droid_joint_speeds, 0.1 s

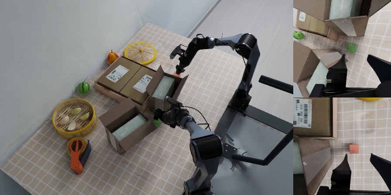R joints 0 98 -64 1 45 -2, 369 -301 86, 26 0 -97, 1 -100 0, 65. L joints -43 87 -49 21 26 18, 286 71 97, 47 -24 -85, -88 -26 -41, 66. Camera 1 692 1140, 32 -53 -79, -85 -52 0

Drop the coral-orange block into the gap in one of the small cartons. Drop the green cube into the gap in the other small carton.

[0.00, 0.00, 0.00, 0.00, 0.00, 0.00, 0.35, 0.02, 0.12, -0.04, 0.01, -0.03, 0.12, 0.35]
